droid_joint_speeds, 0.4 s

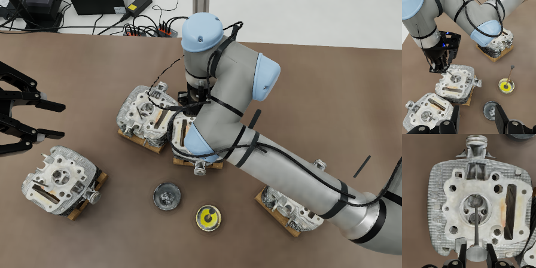R joints 43 -29 77 -101 116 -122, 565 -40 184, 0 -2 -100, 0 100 -2, 26. L joints -58 -108 -135 -111 -135 2, 382 196 473, 18 -65 -74, -98 -16 -10, 44. Camera 210 -29 846, 40 -1 -92, 4 -100 3

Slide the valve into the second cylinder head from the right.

[0.00, 0.00, 0.00, 0.00, 0.00, 0.00, 1.00, 0.00, 0.00, 0.00, 0.00, 0.00, 0.00, 0.50]
